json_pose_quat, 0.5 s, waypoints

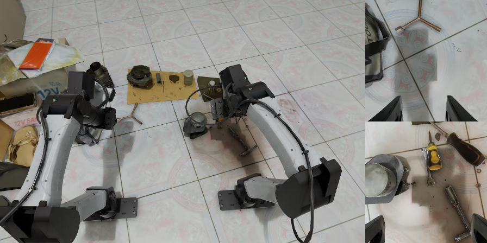R 273 -194 200, 46 0 -89, 6 -100 3, 79. L 245 218 225, 42 -10 -90, -23 -97 0, 40. Camera -165 -9 835, 53 -3 -84, -7 -100 -1
{"right": {"position": [0.273, -0.194, 0.200], "rotation": [0.006, 0.972, 0.030, 0.235], "gripper": 0.079}, "left": {"position": [0.245, 0.218, 0.225], "rotation": [0.026, 0.968, -0.112, 0.222], "gripper": 0.040}}

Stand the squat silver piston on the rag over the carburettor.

{"right": {"position": [0.267, -0.201, 0.198], "rotation": [-0.001, 0.974, 0.027, 0.226], "gripper": 0.080}, "left": {"position": [0.246, 0.218, 0.225]}}
